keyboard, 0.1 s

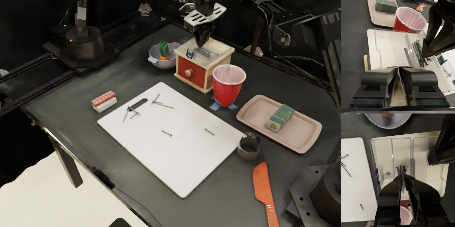R 96 478 792, -11 99 11, 72 0 69, 2. L 118 495 853, 24 58 -78, -79 -35 -50, 0. Camera 619, 0 71 70, 100 0 0

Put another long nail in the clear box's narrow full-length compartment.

R> x2 L> a1 s1
